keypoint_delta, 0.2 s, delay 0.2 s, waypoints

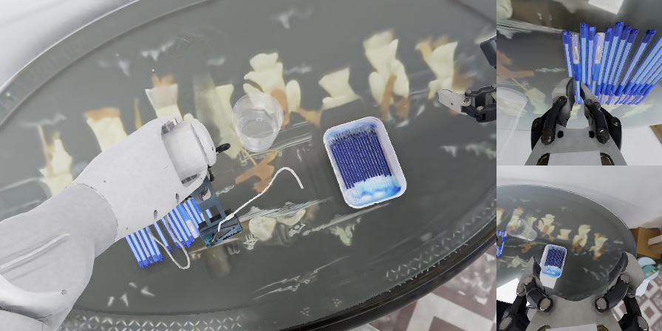R 328 757 366, -39 57 73, 88 -2 48, 126. L -103 1013 248, 0 100 1, -88 0 -47, 8. Camera 1029, 0 96 28, 100 0 0

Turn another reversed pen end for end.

L501495496506500503492500495
